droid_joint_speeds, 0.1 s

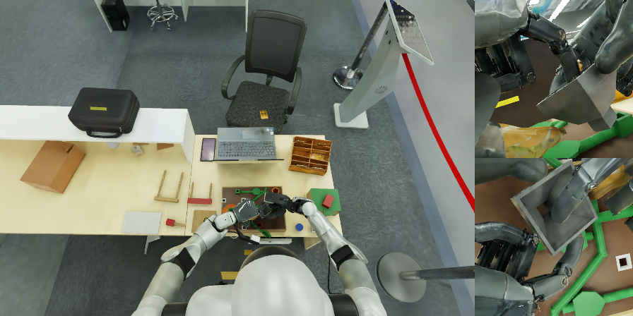R joints -43 -20 41 -72 -15 34 26, 387 -86 143, -45 73 -52, 89 32 -34, 54, tips 25 103 129, 19 163 137, 2 107 74, -20 110 78, -39 109 74. L joints -46 -1 -63 -49 -65 25 -19, 386 -60 124, 33 -48 -81, -45 68 -58, 41, tips 55 -107 118, 60 -155 129, 28 -105 68, 7 -114 72, -12 -119 68. Camera 79 48 1291, 46 -1 -89, -4 -100 -1

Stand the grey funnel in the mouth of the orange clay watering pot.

[0.00, 0.00, 0.00, 0.00, 0.00, 0.00, 0.00, 0.91, 0.000, 0.000, 0.000, 0.000, 0.000, 0.000, 0.000, 0.000, 0.000, 0.000, 0.000, 0.000, 0.000, 0.000, 0.000, 0.00, 0.00, 0.00, 0.00, 0.00, 0.00, 0.00, 0.46, 0.000, 0.000, 0.000, 0.000, 0.000, 0.000, 0.000, 0.000, 0.000, 0.000, 0.000, 0.000, 0.000, 0.000, 0.000]
